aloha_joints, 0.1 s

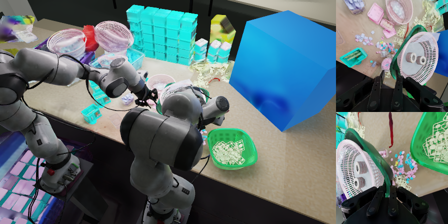R joints -2 -15 -4 -154 45 147 -1, 462 -300 206, 31 36 -88, -61 -64 -47, 12. L joints -31 -10 -9 -141 -12 155 -72, 434 -54 273, 28 -31 -91, 61 -68 41, 37. Camera -258 -435 1117, 60 25 -76, 38 -92 0
[-0.536, -0.169, -0.151, -2.457, -0.217, 2.699, -1.259, 0.42, -0.036, -0.254, -0.076, -2.681, 0.784, 2.574, -0.014, 0.14]

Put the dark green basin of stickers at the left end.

[-0.538, -0.176, -0.147, -2.465, -0.223, 2.710, -1.249, 0.43, -0.027, -0.241, -0.070, -2.681, 0.804, 2.604, -0.012, 0.00]
